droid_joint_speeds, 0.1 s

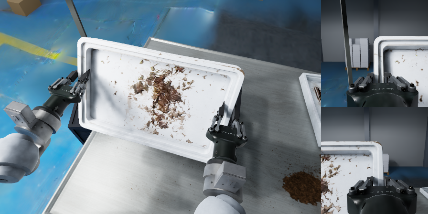R joints -15 18 -27 142 83 -10 64, 521 -221 440, 100 2 -7, 2 -100 0, 27. L joints 37 -19 6 -144 -81 13 -68, 515 225 438, 100 2 -7, 2 -100 0, 27. Camera 184 -133 869, 53 17 -83, 31 -95 0

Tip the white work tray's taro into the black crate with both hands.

[0.34, 0.09, 0.25, -0.02, 1.17, -0.56, 0.32, 1.00, -0.36, -0.02, -0.28, 0.03, -1.22, 0.51, -0.28, 1.00]
